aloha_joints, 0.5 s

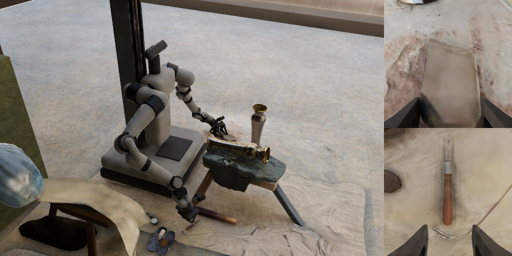R joints -1 75 -31 -106 3 24 -40, 366 -356 69, 8 18 -98, 91 -41 0, 35. L joints 23 51 -8 -49 47 -48 -47, 288 455 15, 82 -34 -46, -38 -92 0, 48. Torso joints 28. Base. Camera 798 -1384 1372, -31 76 -56, 93 38 0
[0.404, 0.893, -0.140, -0.863, 0.814, -0.841, -0.816, 0.53, -0.022, 1.310, -0.548, -1.848, 0.054, 0.412, -0.701, 0.39, 0.028, 0.000, 0.000, 0.000]

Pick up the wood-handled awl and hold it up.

[0.397, 0.870, -0.134, -0.842, 0.799, -0.836, -0.816, 0.80, -0.018, 1.310, -0.548, -1.844, 0.053, 0.407, -0.698, 0.39, 0.028, 0.000, 0.000, 0.000]
